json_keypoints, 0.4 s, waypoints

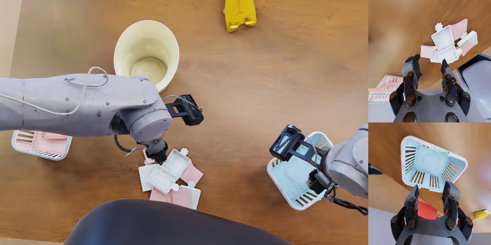R 344 -244 126, 0 0 -100, 94 -34 0, 61. L 289 111 72, -16 -9 -98, -68 -72 17, 49. Camera 195 12 1055, 17 6 -98, 30 -95 0
{"right": {"points": [344.3, -244.6, 246.0, 305.8, -230.9, 126.2, 381.8, -258.1, 125.8]}, "left": {"points": [307.7, 121.2, 189.7, 265.3, 86.0, 77.6, 312.2, 135.6, 65.7]}}

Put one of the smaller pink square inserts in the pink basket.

{"right": {"points": [344.3, -244.5, 245.9, 305.7, -230.7, 126.1, 381.9, -258.0, 125.7]}, "left": {"points": [314.3, 155.6, 184.1, 263.4, 115.9, 77.2, 316.4, 156.6, 59.3]}}
